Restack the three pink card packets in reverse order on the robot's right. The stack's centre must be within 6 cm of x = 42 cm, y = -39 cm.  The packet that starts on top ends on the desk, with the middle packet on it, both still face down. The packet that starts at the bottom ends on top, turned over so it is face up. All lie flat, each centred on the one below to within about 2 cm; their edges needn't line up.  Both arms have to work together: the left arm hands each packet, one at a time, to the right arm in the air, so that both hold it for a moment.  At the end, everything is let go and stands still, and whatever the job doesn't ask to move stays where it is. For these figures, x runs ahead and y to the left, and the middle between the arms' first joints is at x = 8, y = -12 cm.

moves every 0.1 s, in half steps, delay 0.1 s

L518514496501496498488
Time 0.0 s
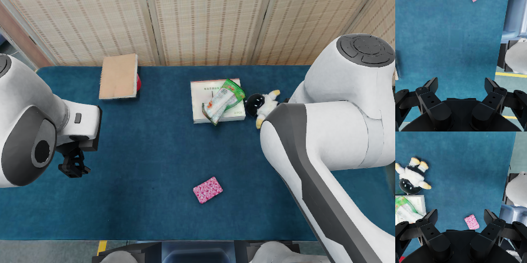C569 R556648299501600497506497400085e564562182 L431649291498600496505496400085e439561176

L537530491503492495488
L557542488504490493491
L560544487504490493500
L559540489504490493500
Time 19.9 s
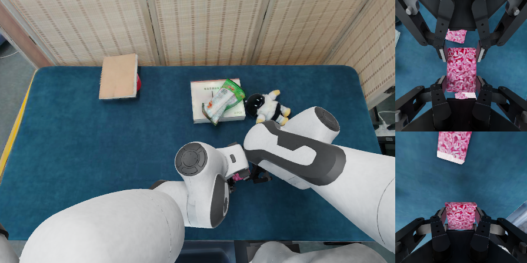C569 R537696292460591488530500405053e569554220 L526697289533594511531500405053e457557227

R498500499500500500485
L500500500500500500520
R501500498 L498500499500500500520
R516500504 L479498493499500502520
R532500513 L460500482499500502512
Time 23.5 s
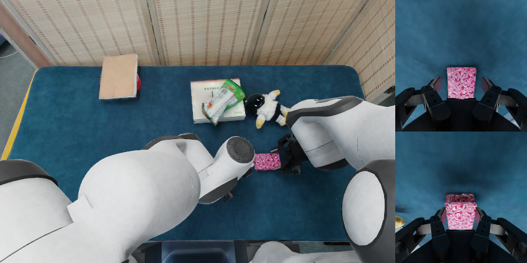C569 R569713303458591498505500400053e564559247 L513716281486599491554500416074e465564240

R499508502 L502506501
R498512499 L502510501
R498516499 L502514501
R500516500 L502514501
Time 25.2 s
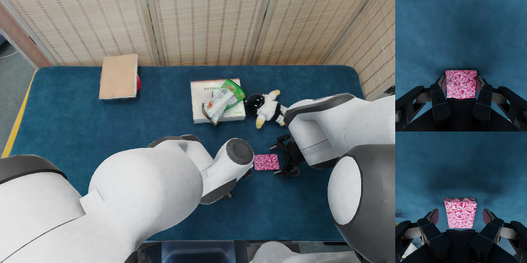C569 R569716303457590498505500400081e563560251 L513718281486599491554500416054e466565241

R500484500 L499478502
R498466499 L499454502
R491444495499500502500 L499438502504504484490
R482436490499500506500 L500442500509508471490
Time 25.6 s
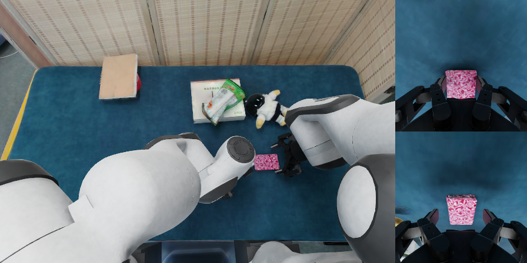C569 R568711304457590498505500400081e564559247 L514713282487599492554500416054e463563238

R480448487498500515500 L492458498511508463490
R482462488497500521500 L494462499510508465490
R483472489497498526500 L504456502510508465490
R481470494497498526500 L502456501510508465490
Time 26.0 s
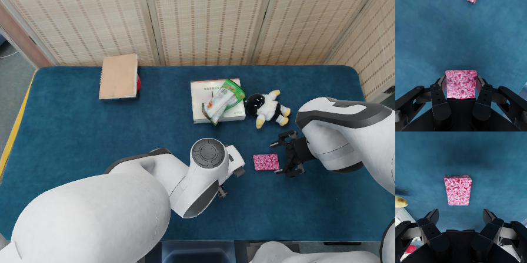C569 R564701301447585498505500400081e569555235 L514704283511599500548495412054e454557229

R476470494499500527500 L499460502511508463490
R478472490500500525500 L501460503510508462490
R475474488500500525500 L504456505512510458490
R472474489498500524500 L503454506514510458490
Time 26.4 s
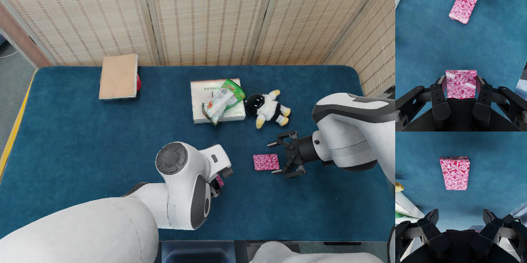C569 R559695299431572497505500400081e570555235 L513696284535594506541490409054e449555220

R471474491497500526500 L503454506515510456490
R472478489499500527500 L506454506515510456490
R472480489499500527500 L507456508513510455490
R470482488498500524500 L502462508513508459490
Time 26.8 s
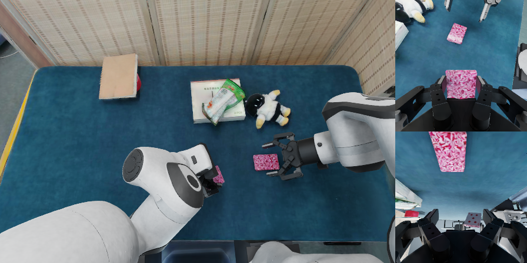C569 R552690297418558496505500400081e570556237 L514688285561579510532488406054e443554216

R469482490498500524500 L502468508513508464490
R471482491500500525500 L506468506513508464490
R470484488499500527500 L506468506511508463490
R469486490497500526500 L502470508511508463490
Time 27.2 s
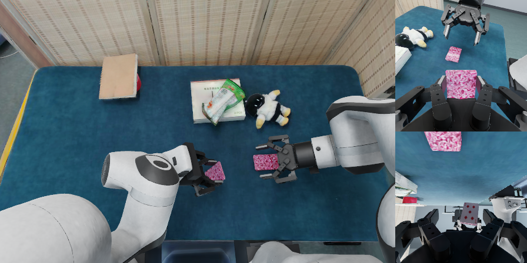C569 R545686294409542496505500400081e570558243 L515682287579560512523488403054e439554215

R468488492497500526500 L507472508513508464490
R468488492500500525500 L510474508513508464490
R469490490500500525500 L510478508513506464490
R471490491497500526500 L510478508511506463490
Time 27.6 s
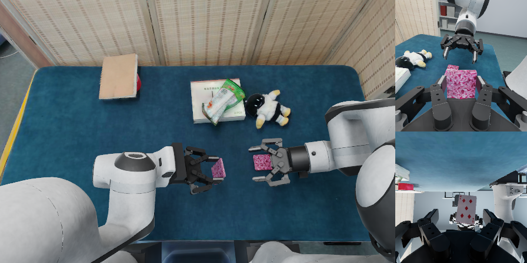C569 R539683292403525495505500400081e569561252 L517677288592537511515491402054e440554221

R470492493497500526500 L511480509513508464490
R471494495499500527500 L514480508513508464490
R471494495500500525500 L513482509512508466490
R477494496499500522500 L511484506510506469490
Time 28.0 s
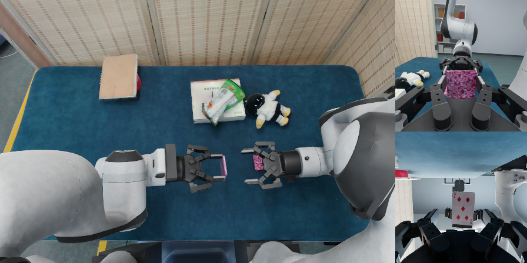C569 R533682290400509495505500400081e568565260 L519674289598516508509496401054e443556232

R485498498498500515500 L509488505507504479490
R487498499499500506500 L511492506506502489490
R487498499 L513490505506502494490
R485496498 L516490504503500495490
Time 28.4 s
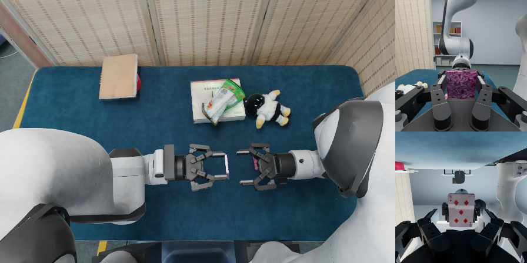C569 R530681290400500496504500400081e567569266 L521673289600503506506499400054e447560241

R483498498 L514492503
R483500498 L515492502503500495490
R485500498 L514490503
R492498498 L509494505
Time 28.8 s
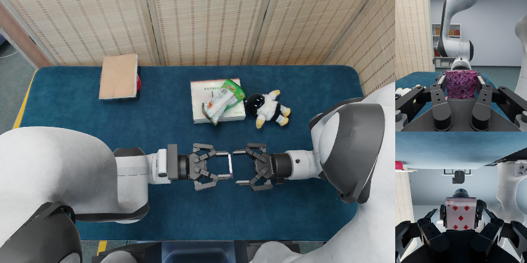C569 R527681289400500496504500400081e566568265 L523672290600501505505499400054e448560242

L503496504
L501494503
L501494503
L502494501
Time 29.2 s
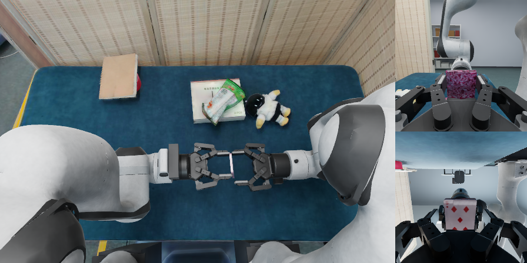C569 R526681289400500495505500400081e566568265 L524672290600500505505500400054e449561242

hold
hold
hold
R500502500500498500460
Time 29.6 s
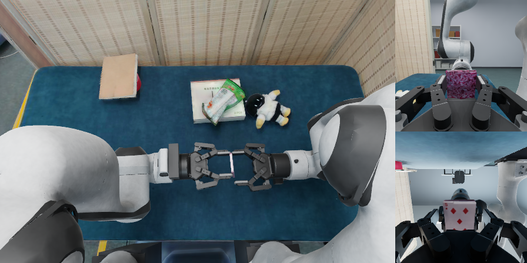C569 R526681289400500496504500400081e566568265 L524671290600500505505500400054e449560242

R500502500500498500460
R500502500500500500460
R500500500500500500470
R500500500500500500479
